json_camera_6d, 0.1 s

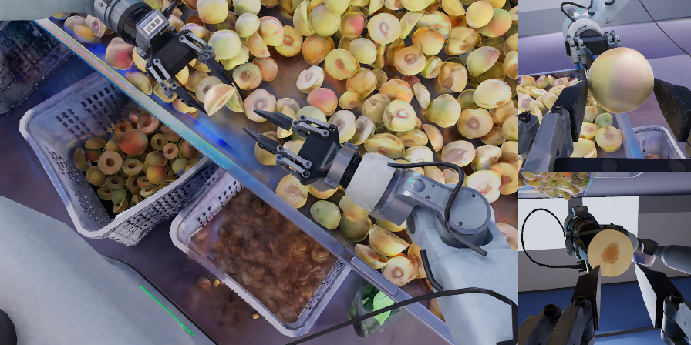R -6 -73 597, -86 -46 20, -50 83 -25, 31. L -63 -112 610, 71 67 -21, -70 70 -14, 53. Camera 1160, -1 -32 -95
{"right": {"position": [-0.006, -0.073, 0.597], "rotation": [0.054, 0.316, 0.947, -0.499, 0.830, -0.248], "gripper": 0.031}, "left": {"position": [-0.063, -0.112, 0.610], "rotation": [-0.057, -0.246, -0.968, -0.704, 0.697, -0.136], "gripper": 0.053}}

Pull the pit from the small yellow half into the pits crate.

{"right": {"position": [-0.015, -0.076, 0.598], "rotation": [0.050, 0.318, 0.947, -0.496, 0.831, -0.253], "gripper": 0.031}, "left": {"position": [-0.064, -0.110, 0.609], "rotation": [-0.060, -0.278, -0.959, -0.685, 0.710, -0.163], "gripper": 0.051}}
